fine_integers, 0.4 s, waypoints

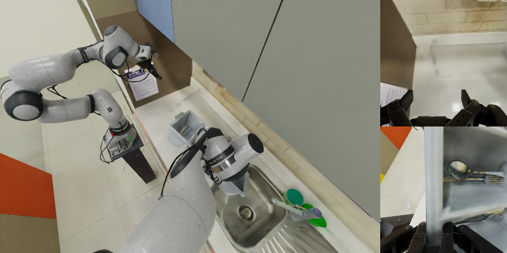R 300 -150 260, -24 30 -92, 92 38 -11, 22. L 351 466 393, 50 0 -86, -3 -100 -2, 89. Camera 84 -341 1009, 30 48 -82, 85 -53 0
29959,-15012,25963,-15608,-22741,-1663,2239,35123,46632,39315,-30215,532,-8175,8904

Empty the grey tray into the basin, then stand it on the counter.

27746,-22331,28605,-15197,-19618,-3231,37,35123,46632,39315,-30215,532,-8175,8907
